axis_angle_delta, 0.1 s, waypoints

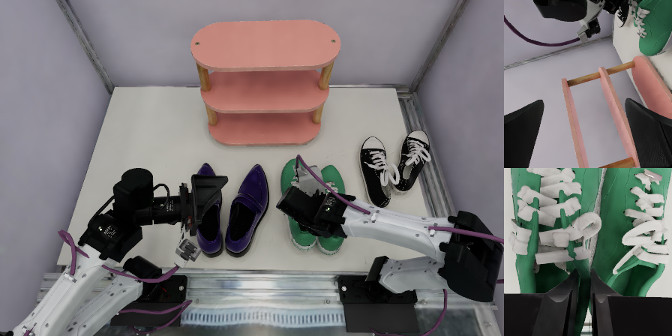R 184 -143 93, 61 -6 -79, 13 -98 18, 10. L 164 97 289, 19 -95 -24, 10 26 -96, 88. Camera -165 7 947, 51 2 -86, 1 -100 -2

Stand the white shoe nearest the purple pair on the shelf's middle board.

right position: 2.2 2.3 5.2; rotation: 0.33 -0.71 0.62 9.6; gripper: 0.0
left position: 0.0 0.0 0.0; rotation: -0.22 0.50 0.84 0.9; gripper: 8.9
